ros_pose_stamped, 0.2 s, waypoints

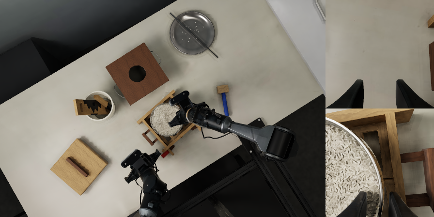R 293 -72 94, 24 14 -96, 0 -99 -14, 20. L 231 169 108, 48 9 -87, 18 -98 0, 30. Camera 247 52 1331, 8 -5 -100, -52 -86 0
right_pose: {position: {x: 0.2930, y: -0.0722, z: 0.0936}, orientation: {x: -0.990, y: 0.008, z: -0.119, w: 0.069}}
right_gripper: {position: 0.0201}
left_pose: {position: {x: 0.2306, y: 0.1685, z: 0.1083}, orientation: {x: -0.963, y: -0.087, z: -0.253, w: 0.023}}
left_gripper: {position: 0.0297}

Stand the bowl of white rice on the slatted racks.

right_pose: {position: {x: 0.2870, y: -0.0765, z: 0.0867}, orientation: {x: -0.993, y: 0.007, z: -0.105, w: 0.056}}
right_gripper: {position: 0.0222}
left_pose: {position: {x: 0.2306, y: 0.1683, z: 0.1084}, orientation: {x: -0.963, y: -0.087, z: -0.253, w: 0.023}}
left_gripper: {position: 0.0303}
